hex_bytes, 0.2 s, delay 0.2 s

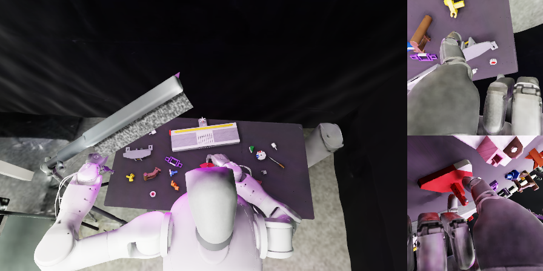R 16 1280 373, -51 86 1, -3 0 -100, 25, tips -43 -79 197, -42 -111 197, -26 -79 97, -5 -80 91, 14 -85 82. L -505 1125 334, -6 100 7, -29 -8 95, 96, tips -56 51 194, -60 165 191, -22 83 95, -3 85 90, 15 90 78. Camera 1301, -1 91 40, 100 1 0

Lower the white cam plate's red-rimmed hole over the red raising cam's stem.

7FF7FC7B8800800800B94800800800800800800800800800800800800800800800800800800800800800000800800800800800800800800800800800800800800800
